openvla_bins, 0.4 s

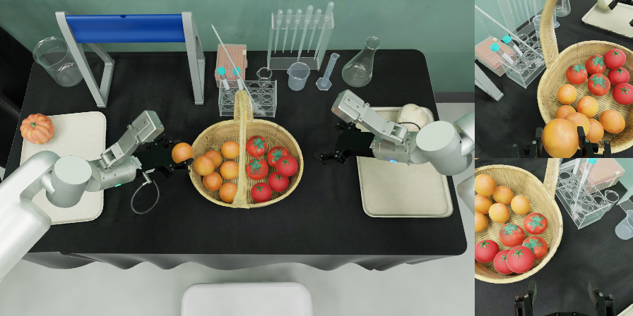R 202 -36 776, -54 -9 83, 48 -85 22, 69. L -128 -10 777, 65 -21 73, 58 76 -30, 47. Camera 857, -2 -35 -93

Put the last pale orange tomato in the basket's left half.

128 128 128 128 128 128 255 183 121 153 120 116 124 12
